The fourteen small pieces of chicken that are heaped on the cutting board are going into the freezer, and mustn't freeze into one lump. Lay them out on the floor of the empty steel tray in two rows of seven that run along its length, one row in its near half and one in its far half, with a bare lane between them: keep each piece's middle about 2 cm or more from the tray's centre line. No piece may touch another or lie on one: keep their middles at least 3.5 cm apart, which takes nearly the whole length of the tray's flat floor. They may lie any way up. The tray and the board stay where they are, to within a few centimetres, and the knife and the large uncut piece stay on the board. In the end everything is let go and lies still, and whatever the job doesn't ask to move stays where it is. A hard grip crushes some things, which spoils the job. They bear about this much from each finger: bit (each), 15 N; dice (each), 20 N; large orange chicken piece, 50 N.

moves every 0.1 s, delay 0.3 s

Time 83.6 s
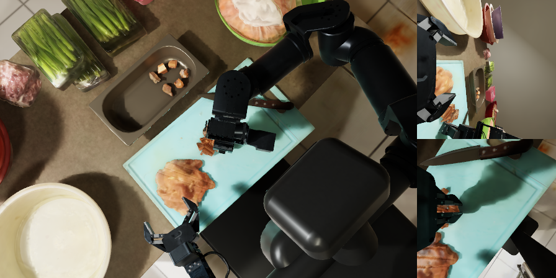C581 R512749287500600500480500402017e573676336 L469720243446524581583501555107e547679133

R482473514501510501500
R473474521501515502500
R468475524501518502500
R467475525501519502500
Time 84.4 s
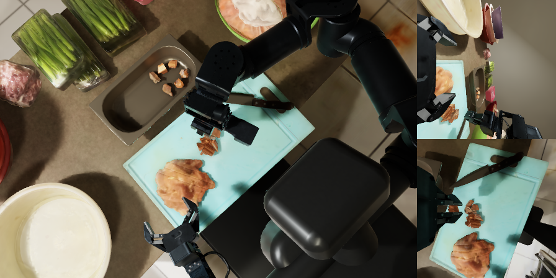C581 R496731299498600502448501415017e569669337 L469720243446524581583501555107e547679133

R491492508501505501500
R492494507501504500500
R494496505500503500500
R493495506500504500500
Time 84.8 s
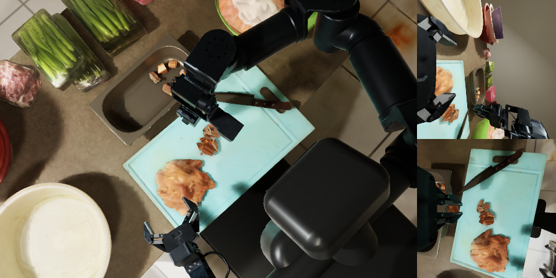C581 R490726304498600503439501421017e566665338 L469720243446524581583501555107e547679133

R491493507500506501500e496489501
R493495504500504501500e496490501
R497497503
hold
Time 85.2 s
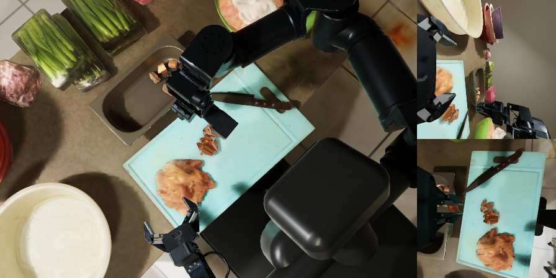C581 R488725305498600502434500425017e565663337 L469720243446524581583501555107e547679133

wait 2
R497501503500502501500
R493502506500504501500
R486504513499510503500
R479505517498514506500
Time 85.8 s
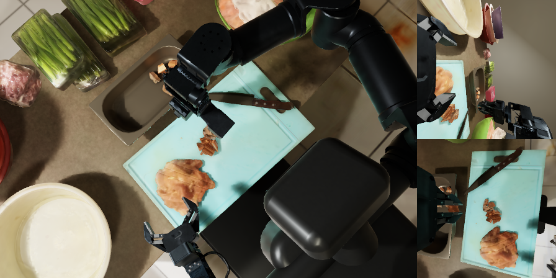C581 R486724306497600503433500426017e564661338 L469720243446524581583501555107e547679133

R475506521498516507500
R474507523498518506500
R484505514498511503500
R483505513497511504500
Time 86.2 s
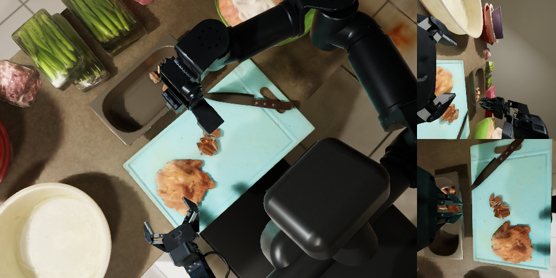C581 R479726313490599502421494438017e564663337 L469720243446524581583501555107e547679133

R476505518497515506500
R484504514498511504500
R483505513497511504500
R476506519496515506500
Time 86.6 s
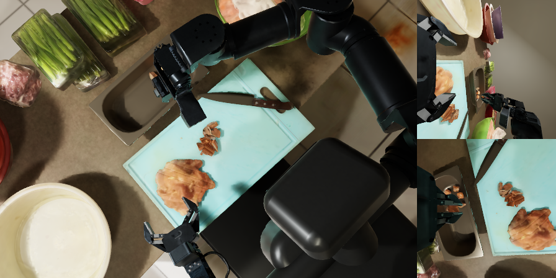C581 R470728320484599502412486456017e562665336 L469720243446524581583501555107e547679133

R484505514497511504500
R484507513497510504500
R477509517496514505500
R477518516496513504500
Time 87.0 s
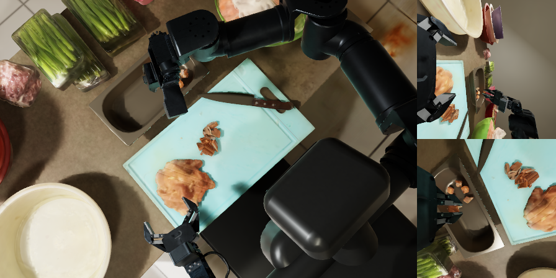C581 R462729326477597500406478472017e559667333 L469720243446524581583501555107e547679133

R480526510497509503500
R487530504498504501500
R492528500
R494523499
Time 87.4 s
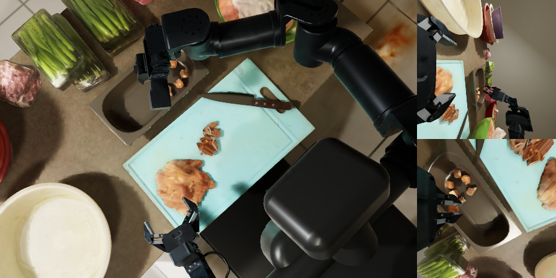C581 R454735332471596500405471487017e555669329 L469720243446524581583501555107e547679133

R496517499
R497514500
R498513500
R498511499
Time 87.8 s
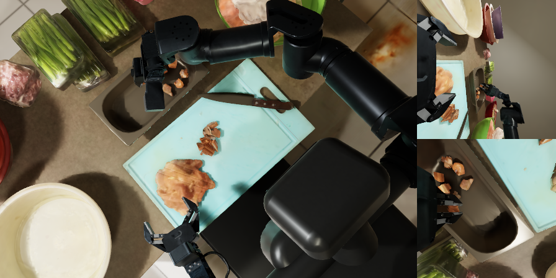C581 R451744332471596500405471488017e550672324 L469720243446524581583501555107e547679133

R499510499
R498509499
R499507500
R499506500
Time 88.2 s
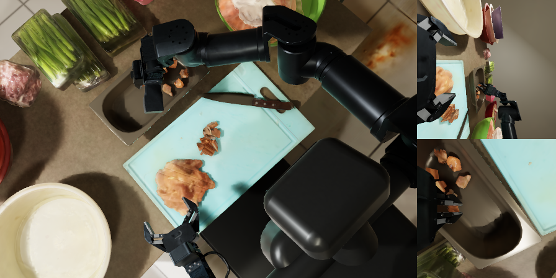C581 R450748332471596500405471488017e547673322 L469720243446524581583501555107e547679133

R499506500
R500506499500501500514
R500504499500500500511
R500502499500500500508
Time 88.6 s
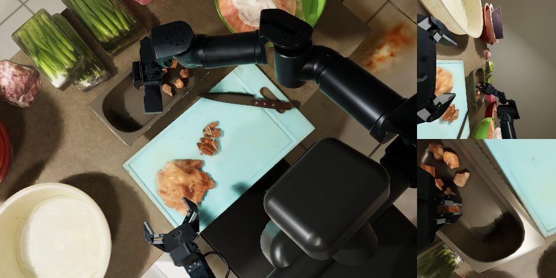C581 R449750332471596500405471488017e546673320 L469720243446524581583501555107e547679133

hold
hold
hold
hold
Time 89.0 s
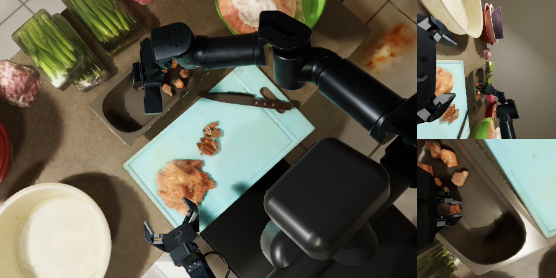C581 R449750332471596500405471489027e546674320 L469720243446524581583501555107e547679133

hold
R502497500
R503494500
R506483501500500500507
R508473502500500500507
R510464501500499500508
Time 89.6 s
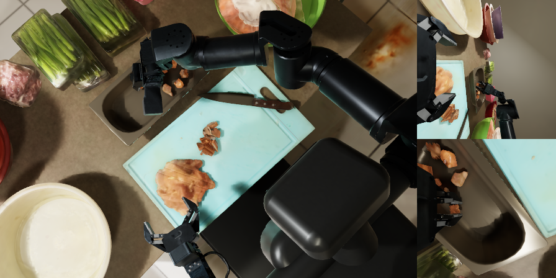C581 R449750331471596500405471489027e547673321 L469720243446524581583501555107e547679133

R513461500501498500505
R518469494502493499500
R522478489503489498500
R527489484504486497500
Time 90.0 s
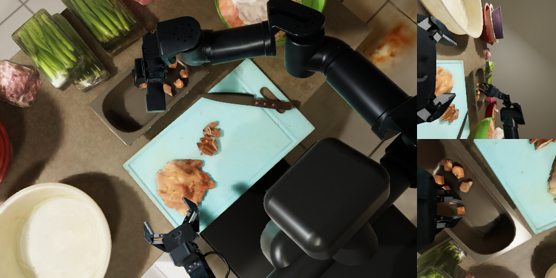C581 R454738331473596500405473487036e554671328 L469720243446524581583501555107e547679133

R529495481504484496500
R519499489503490497500
R518499489503489497500
R525500483504485496500
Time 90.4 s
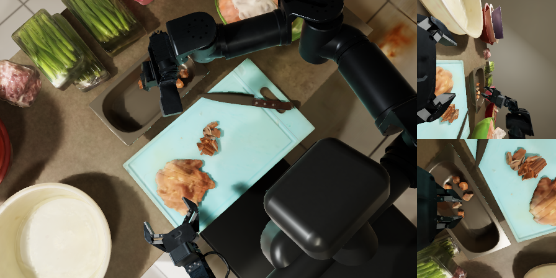C581 R464733324477597499408478468036e561668334 L469720243446524581583501555107e547679133

R518500488502489497500
R518500488502489497500
R525499484503486496500
R518499488502490497500e508503503
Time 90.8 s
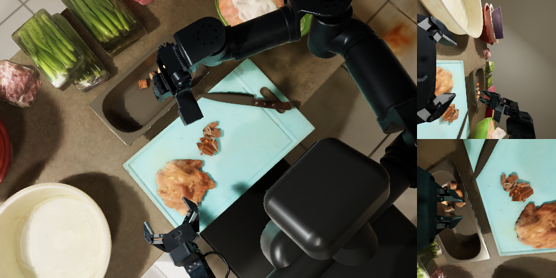C581 R473733318482598500414484451036e565667336 L469720243446524581583501555107e547679133

R518501489502489497500e507504502
R524504482502485496500
R519504486501489497500
R519506487501490497500
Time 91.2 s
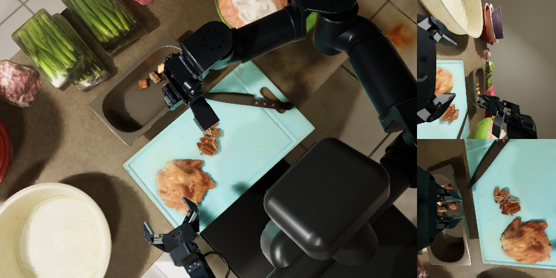C581 R480733314486599501422489439036e568667337 L469720243446524581583501555107e547679133

R524509484502486496500
R519508487501489497500
R518508488501490497500
R520508487501488497500
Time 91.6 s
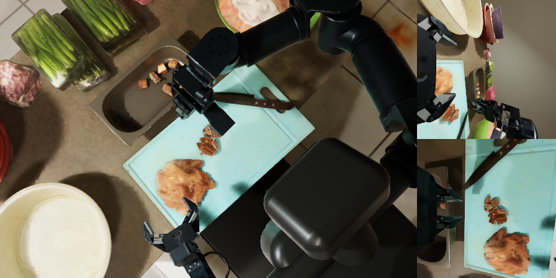C581 R489735307491600501434495425036e570668338 L469720243446524581583501555107e547679133

R520508485501488496500
R516507490500491497500
R513506491500493498500
R511505492500494498500
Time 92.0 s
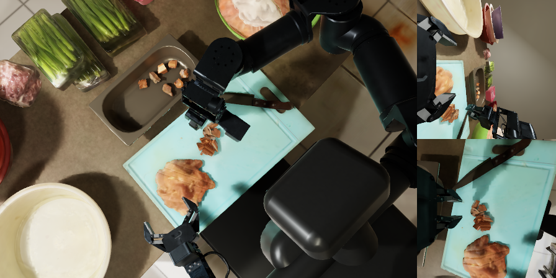C581 R496738302495600501446498416036e571668338 L469720243446524581583501555107e547679133

R510504493500495498500
R507503495500496499500e501506499
R506502496500496499500e501506499
R506502496500497499500
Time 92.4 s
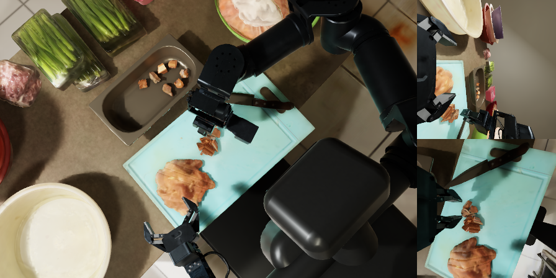C581 R500740299498600501454500411036e571669338 L469720243446524581583501555107e547679133

R506502496500497499500
R506503496500496499500
R504502498
R502501499
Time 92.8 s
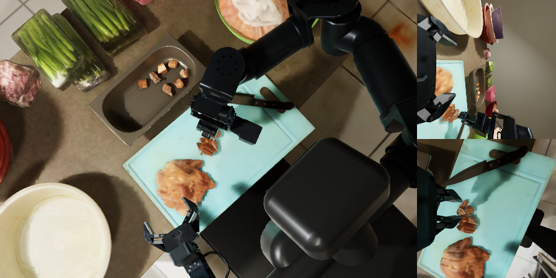C581 R503741297499600501458500409036e571670338 L469720243446524581583501555107e547679133

hold
hold
hold
R504502498
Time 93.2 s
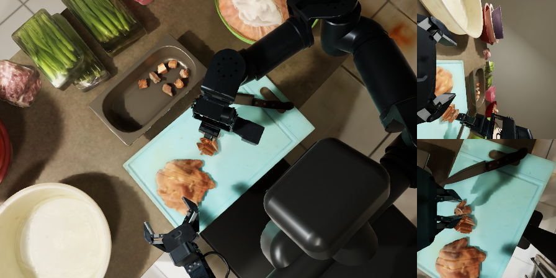C581 R504741296500600501460501408036e572670338 L469720243446524581583501555107e547679133

R507503497
R514507494
R519510492
R520514491
R517516492
R510515495
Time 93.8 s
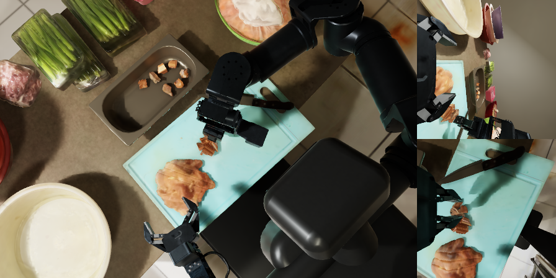C581 R508743294499600501461501408036e574672338 L469720243446524581583501555107e547679133

R504514498
R497510502
R494507503
R491503504
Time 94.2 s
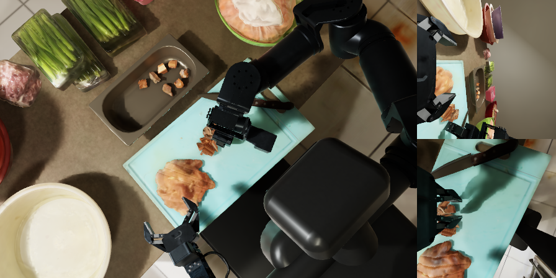C581 R512750293499600501461501408036e577675338 L469720243446524581583501555107e547679133

R490501504
R492499503
R494499502
R497499502500501500495
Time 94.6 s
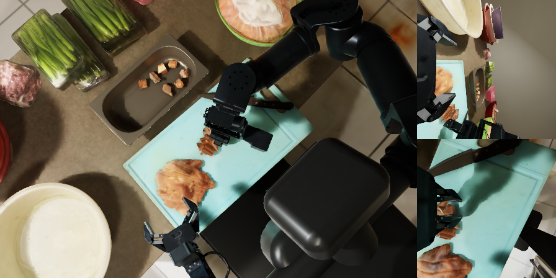C581 R510751294500600501461501408036e576675337 L469720243446524581583501555107e547679133

R498499501500501500495
R499499501500500500491
R499499501500500500491
R499499501500500500491
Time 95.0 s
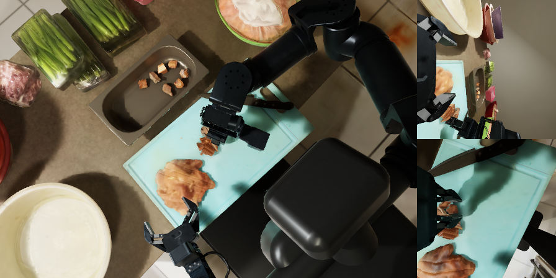C581 R509751294500600501460501408033e575675337 L469720243446524581583501555107e547679133

R499499501500500500491
R499500500500500500491
R499500500500500500491
R500500500500500500495
